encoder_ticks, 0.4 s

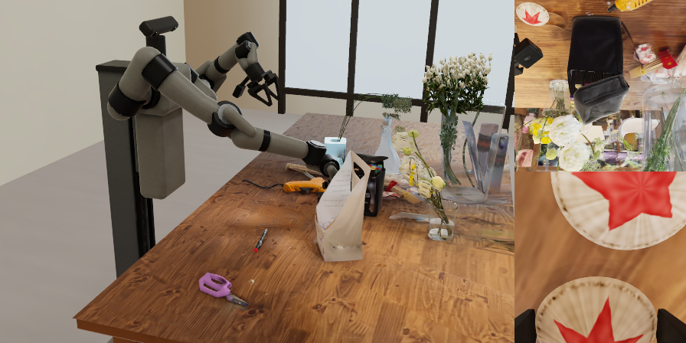R joints -49 -13 -45 -34 -49 5 -72, 556 38 30, 1 0 -100, 89 46 1, 58. L joints 46 77 110 -140 23 -68 -92, 278 254 344, 59 0 -81, 0 100 0, 89. Camera 917 -1653 821, -32 88 -34, 94 34 0
1495,1897,1535,1665,1490,2104,1233,58,2572,2924,3303,453,2308,1271,997,89

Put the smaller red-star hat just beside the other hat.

1549,1866,1652,1680,1346,2075,1229,58,2572,2924,3303,453,2308,1271,997,89
